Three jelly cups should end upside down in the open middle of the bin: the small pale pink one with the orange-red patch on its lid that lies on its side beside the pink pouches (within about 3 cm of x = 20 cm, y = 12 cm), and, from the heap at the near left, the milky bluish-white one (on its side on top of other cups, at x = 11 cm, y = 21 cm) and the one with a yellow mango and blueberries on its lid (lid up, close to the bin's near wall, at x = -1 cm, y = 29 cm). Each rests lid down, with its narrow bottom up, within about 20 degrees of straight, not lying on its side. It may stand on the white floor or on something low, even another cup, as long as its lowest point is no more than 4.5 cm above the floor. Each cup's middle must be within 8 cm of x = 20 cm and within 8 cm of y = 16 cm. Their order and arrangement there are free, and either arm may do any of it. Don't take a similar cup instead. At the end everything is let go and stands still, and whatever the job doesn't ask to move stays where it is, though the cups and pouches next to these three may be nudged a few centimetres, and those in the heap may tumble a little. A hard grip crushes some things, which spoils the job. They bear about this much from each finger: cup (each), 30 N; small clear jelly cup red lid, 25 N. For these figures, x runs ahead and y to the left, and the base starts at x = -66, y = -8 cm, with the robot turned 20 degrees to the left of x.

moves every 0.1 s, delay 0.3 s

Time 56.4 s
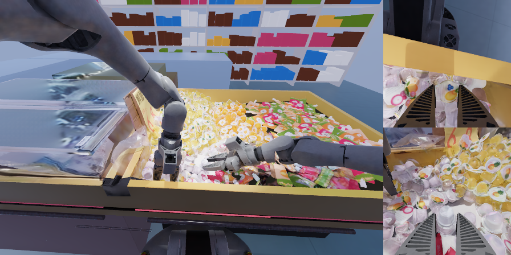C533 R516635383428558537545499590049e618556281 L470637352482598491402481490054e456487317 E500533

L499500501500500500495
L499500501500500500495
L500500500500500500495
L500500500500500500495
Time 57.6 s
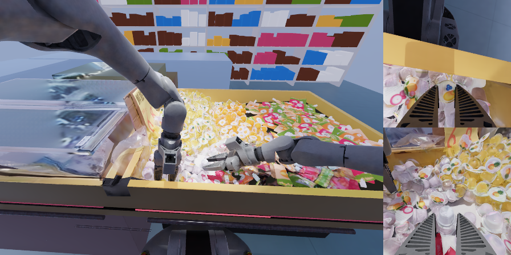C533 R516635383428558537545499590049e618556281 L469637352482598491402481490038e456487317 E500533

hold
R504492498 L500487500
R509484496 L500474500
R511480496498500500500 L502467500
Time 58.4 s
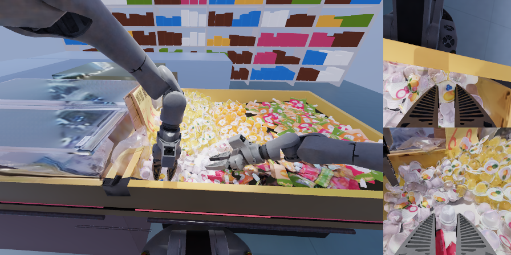C533 R519630380427559535544501590049e621553279 L469627352482598491402481490038e454479313 E500533

R507478501490503506500 L519480509509512491500e478478485
R508478503490504507500 L520483510510513489500
R508478503489504507500 L521483510510513489500
R508479503488503507500 L523483510510513489500
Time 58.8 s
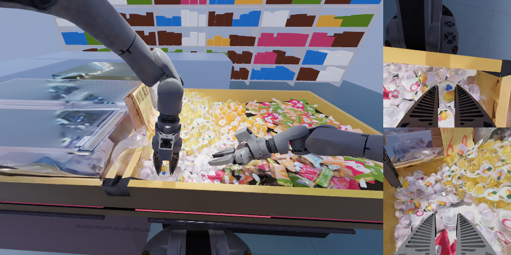C533 R522622379424557531546514588049e623550278 L474618355490599502401490502038e448471308 E500533

R506478504488503508500 L523483511511513489500
R505478503488504508500 L523483510511513489500
R505478503488504508500 L522483510510513489500
R505478502488503508500 L521484510510513489500
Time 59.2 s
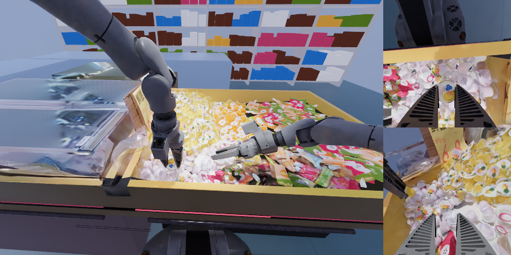C533 R525615378419554525547533582049e623548280 L483612359507598517402503521038e439464302 E500533

R505478503488503508500 L521484510511513489500
R504477503488503507500 L522484509510513489500
R504477502488503507500 L522483509510513489500
R504476502488503508500e495503507 L522483510510513488500e470510495
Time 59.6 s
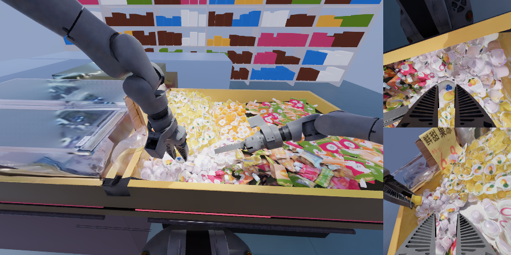C533 R528608378415548520546552572049e622547282 L491606363525593528410512542038e429463298 E500533

R504477502488503508500e494504507 L523483510510513488500e469514497
R504484497487503508500 L522485509510513488500
R504482499487503508500 L521485508510513489500
R504478501488503509500 L521485509510513489500
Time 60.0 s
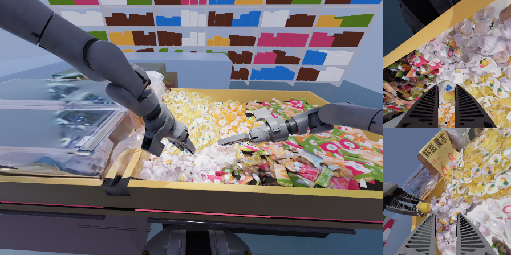C533 R530600379411542516543568560049e620547286 L500599367545583534423517561038e419465296 E500533

R503477501488503509500 L521484510510513489500
R504478501487503508500 L520485511510513489500e480525506
R504478500487503508500 L520485511510513489500e482528508
R504478500487503508500 L519485511509513488500
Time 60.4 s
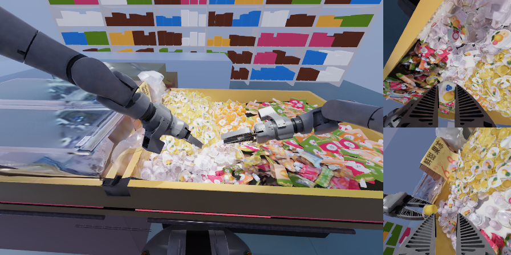C533 R532593378407534513536581546049e618547289 L509593370563570534439517578038e411472297 E500533

R504479500487503508500 L519485512509513488500
R504479500488503508500 L519485512510513489500
R503479500488503508500 L519487511510513489500
R504478500487503508500 L519487510510513489500
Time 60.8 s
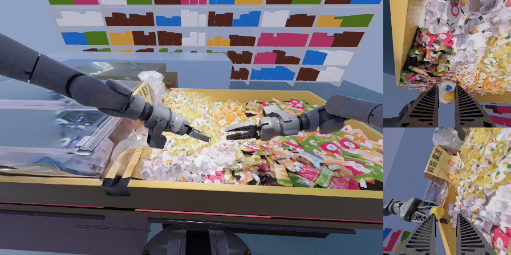C533 R534586378404526512528592529049e616546291 L517586373579555528459513590038e407481301 E500533

R504478500487503508500 L519488510510513490500
R502486500492502505500 L512495506506508494500
R499493500498500502500 L504502502501503498500
R498497500
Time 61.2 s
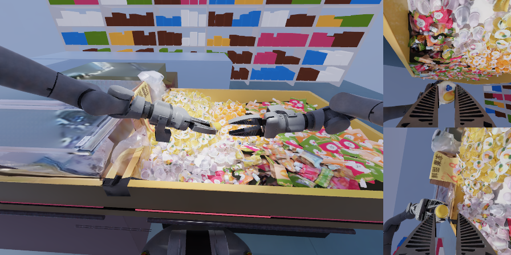C533 R536579377402518513519597511049e615546293 L525579377590538519478504598038e408490306 E500533

R499498500 L502498501
L502498501
L502498501
L501498501
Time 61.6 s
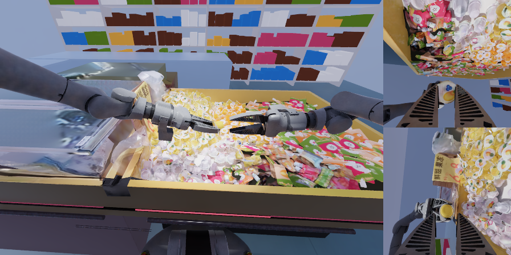C533 R536578377402516512518598509049e614546294 L525580377591537517481503598038e409493309 E500533

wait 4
R493501501
R485502501
R482501501
R485500502
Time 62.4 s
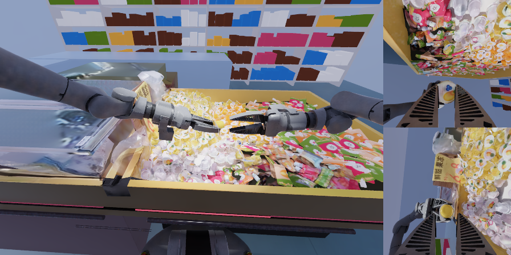C533 R536578378402517512518598509049e614546294 L526579377592536517481503598038e409493309 E500533

R487500502
R491499501
R493499501e503494499
R493498502e503493499
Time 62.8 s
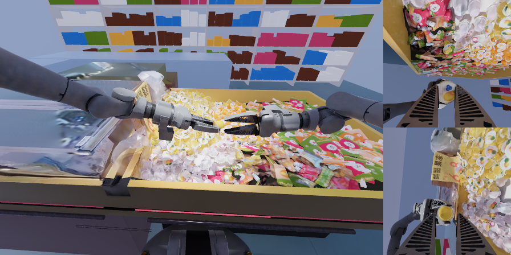C533 R530579378402517512518598509049e614546294 L526579377592536517481503598038e409493309 E500533

R494492505
R494495503
R494499501
R494500501
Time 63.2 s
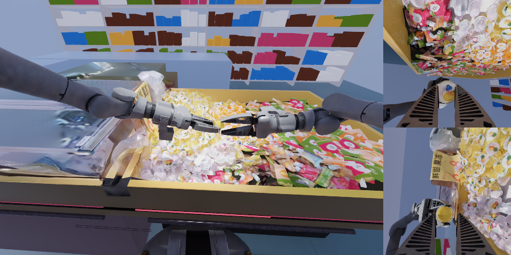C533 R528579378402517512518598509049e614545295 L526579377592536517481503598038e409493309 E500533

R495500501
R496500501
R497500500e502496499
Re502496499
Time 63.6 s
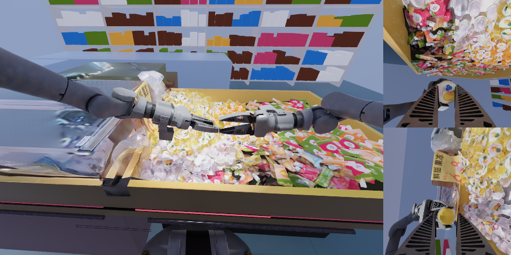C533 R526579378402517512518598509049e614545295 L526579377592536517481503598038e409493309 E500533

R499493503
R500495502
R500498502
R500498502
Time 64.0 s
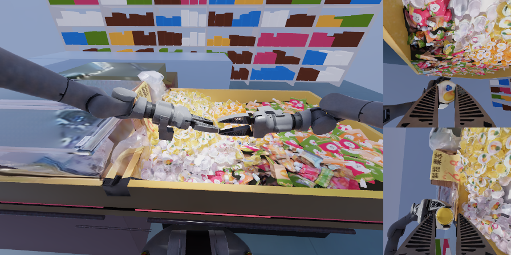C533 R525579378402517512518598509049e614544295 L526579377592536517481503598038e409493309 E500533

R500498501
hold
R500499501500501501495
R499500500500500501495
R500502499500500500495
R500502500500500499495
R500501500499500499495
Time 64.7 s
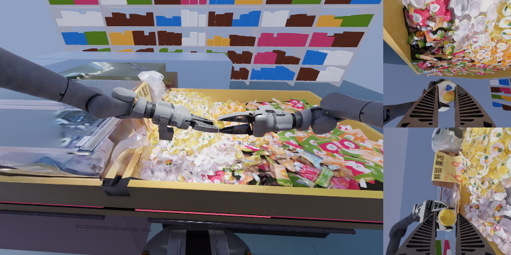C533 R525578379402515513517598509044e614544295 L526579377592536517481503598038e409493309 E500533

R499498500500500501495
R500499500500500500495
R500500500500500500495
hold
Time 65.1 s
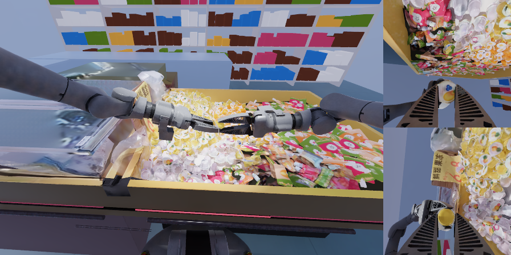C533 R525579378402516512517598509037e614544294 L526579377592536517481503598038e409493309 E500533

hold
hold
hold
hold
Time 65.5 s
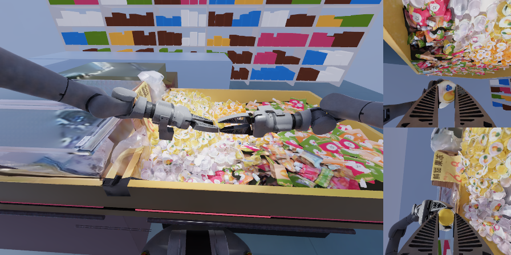C533 R525579378402516513517598509034e614544295 L526579377592536517481503598038e409493309 E500533

hold
hold
L500501500500500500519
L500501500500500500519
L500501500500500500512
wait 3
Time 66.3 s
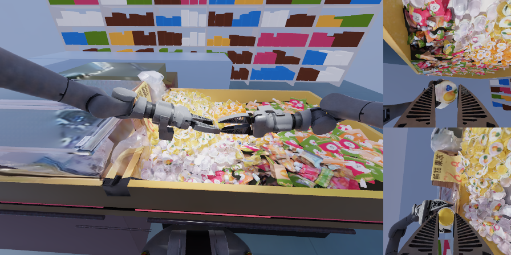C533 R525579378402516513517598509034e614544295 L526579377592536517481503598055e409493309 E500533

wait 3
R508501500501499498500 L487493497
R515502500503498496500 L474486495
R511508504506496492500 L468481494
R504512506507494490500 L468480494
R495514508509493488500 L468480494
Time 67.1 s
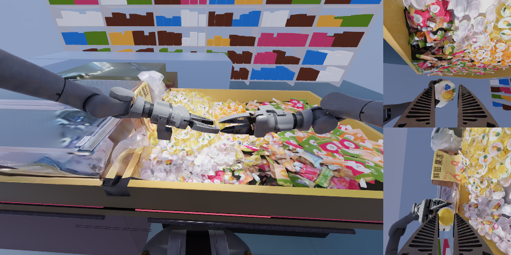C533 R528579378402518511519597511034e614543296 L521577376592536517481503598055e407492306 E500533

R490518509511492486500 L469480494
R489520510512492485500 L469480494
R489520510511492485500 L469480493
R489521509511491484500 L481487496e482504480
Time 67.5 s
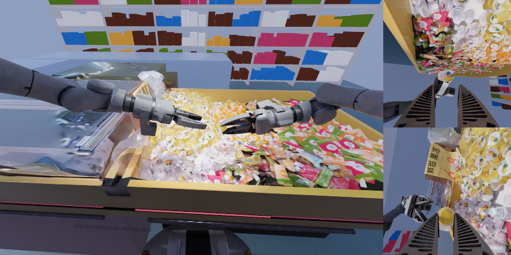C533 R527585380406533505533591525034e610540301 L508570374592536517481503598055e399489298 E500533

R488520509512491484500 L494494499e489507489
R487520510512491485500 L498501498
R488521509511491485500 L500503497
R488521509511491485500 L501501497
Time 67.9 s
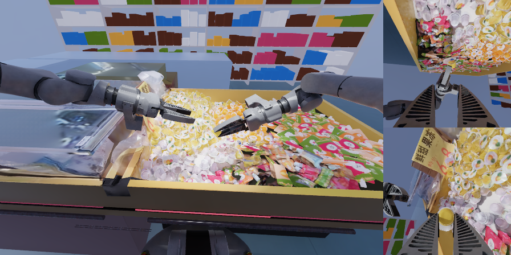C533 R523592384415552501547577542034e605536307 L501564373592536517481502598055e393488292 E500533

R489520509512491485500 L501501497
R489520509512491485500
R489520509512491484500
R489520509511490484500
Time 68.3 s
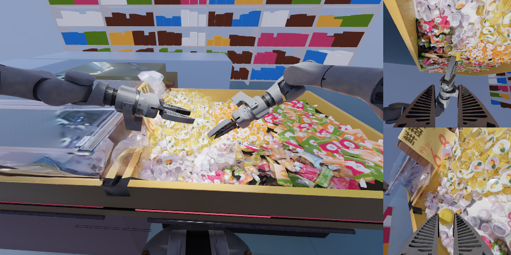C533 R519600387427569500555559559034e599532311 L501565372592536517481503598055e392489291 E500533

R489520509511490485500
R488519510512491485500
R488520510512491485500
R489520508511491485500
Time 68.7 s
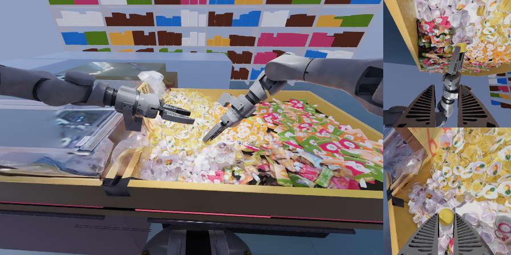C533 R514607391443582503557537573034e593530315 L501565372592536517481503598055e392489291 E500533

R490521508511491485500
R491523507509492486500
R492526506508493488500 Le497504498
R495531505506495491500 Le497504498
